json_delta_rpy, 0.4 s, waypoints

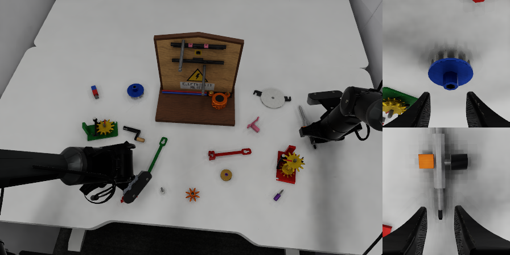R 398 -353 44, 15 -2 -99, 19 -98 5, 24. L 244 199 64, 26 43 -86, -86 51 -1, 32. Camera 16 -43 702, 50 5 -87, 10 -99 0

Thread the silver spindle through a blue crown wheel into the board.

{"right": {"position": {"x": 8.5, "y": 1.1, "z": -29.7}, "rotation": {"roll": -0.3, "pitch": -1.1, "yaw": 1.4}}, "left": {"position": {"x": -1.5, "y": 1.9, "z": -1.2}, "rotation": {"roll": 0.7, "pitch": 0.2, "yaw": 0.1}}}
